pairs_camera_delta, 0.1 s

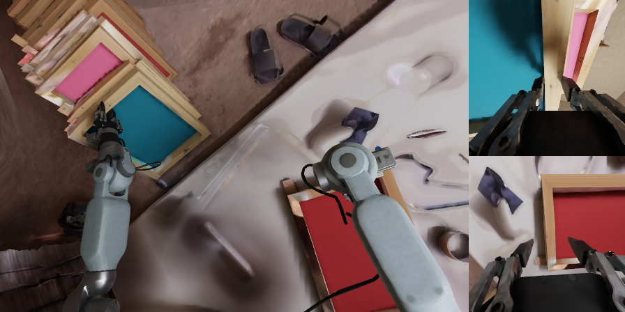R 319 72 727, 37 17 91, 27 92 -28, 70. L -445 -175 867, -33 -79 51, -43 -35 -83, 32. Camera 951, -31 -18 -93

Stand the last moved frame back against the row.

R: position x=+0 y=+0 z=+0 rotation rx=+0.0 ry=+0.1 rz=-0.1 grip=+1 | L: position x=-1 y=-4 z=+4 rotation rx=-0.5 ry=+0.0 rz=+0.3 grip=-32
